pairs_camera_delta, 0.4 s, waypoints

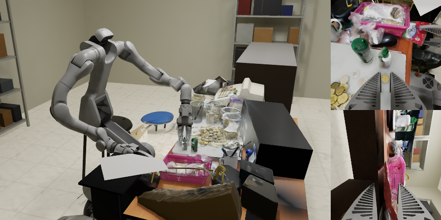R -72 300 1681, 86 30 -41, 12 -91 -40, 59. L 114 200 1847, -5 96 -26, -100 -4 7, 25. Camera 840, 0 -94 -34

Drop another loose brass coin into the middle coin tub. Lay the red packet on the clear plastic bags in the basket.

R: position x=+3 y=-4 z=-2 grip=+1 | L: position x=+0 y=+0 z=+0 rotation rx=+0.0 ry=+0.0 rz=+0.0 grip=+1
